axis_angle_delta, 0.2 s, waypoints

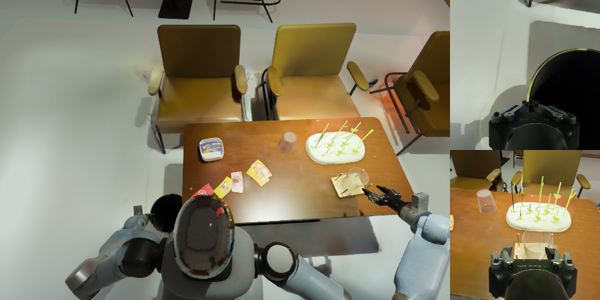R 331 -666 801, 72 18 -67, 24 -97 0, 67. L 303 415 239, 43 0 -90, 18 -98 9, 4. Camera -80 -41 1778, 50 1 -87, 5 -100 2

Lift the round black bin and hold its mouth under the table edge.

right position: 0.0 0.0 0.0; rotation: 0.48 -0.87 0.12 0.1; gripper: 6.6
left position: 0.9 0.2 1.9; rotation: 0.15 -0.21 0.97 2.0; gripper: 0.0
